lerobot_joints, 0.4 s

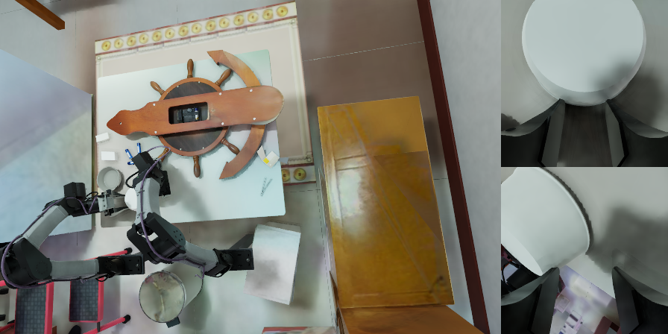R joints 30 118 78 -40 -33 25, 274 49 40, -14 55 -83, 9 -82 -56, 58. L joints 16 102 48 -46 52 100, 262 187 19, 11 -79 -61, -99 -17 3, 44. Camera 231 -523 1059, 12 16 -98, -8 -98 -17
{"right_j1.pos": 29.8, "right_j2.pos": 118.4, "right_j3.pos": 78.3, "right_j4.pos": -39.7, "right_j5.pos": -33.0, "right_j6.pos": 25.5, "right_grip.pos": 67, "left_j1.pos": 15.8, "left_j2.pos": 102.2, "left_j3.pos": 48.4, "left_j4.pos": -45.7, "left_j5.pos": 52.0, "left_j6.pos": 100.1, "left_grip.pos": 51}

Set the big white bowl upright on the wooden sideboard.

{"right_j1.pos": 29.5, "right_j2.pos": 115.7, "right_j3.pos": 73.2, "right_j4.pos": -25.0, "right_j5.pos": -46.9, "right_j6.pos": 31.3, "right_grip.pos": 67, "left_j1.pos": 15.4, "left_j2.pos": 102.3, "left_j3.pos": 48.4, "left_j4.pos": -44.9, "left_j5.pos": 50.8, "left_j6.pos": 100.1, "left_grip.pos": 50}
